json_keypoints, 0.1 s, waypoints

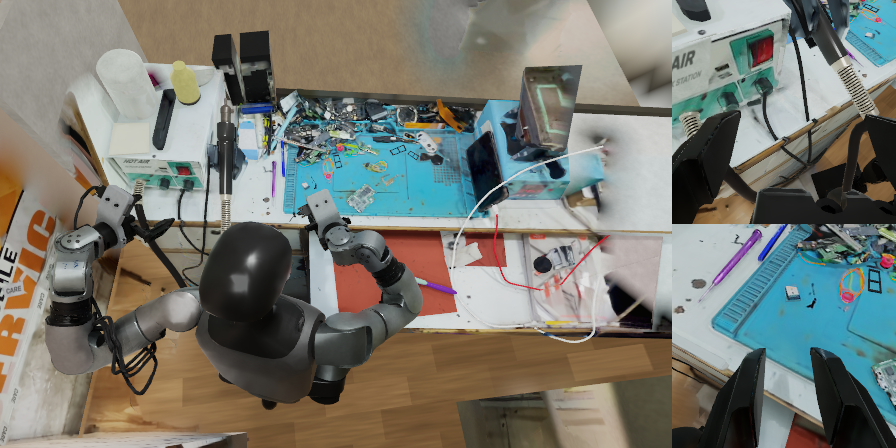R 280 -13 94, 60 51 -62, 65 -76 1, 27. L 156 287 206, 76 -28 -59, -33 -94 1, 82. Camera -58 -142 1021, 32 8 -94, 26 -97 0
{"right": {"points": [208.4, -74.1, 168.1, 264.8, 5.1, 93.8, 295.5, -30.5, 94.1]}, "left": {"points": [64.5, 320.3, 277.0, 138.6, 239.1, 207.0, 172.5, 335.0, 205.6]}}

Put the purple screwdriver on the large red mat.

{"right": {"points": [217.0, -30.6, 165.6, 281.2, 45.9, 95.0, 308.5, 8.0, 94.2]}, "left": {"points": [64.5, 320.3, 277.0, 138.6, 239.0, 207.0, 172.6, 335.0, 205.6]}}
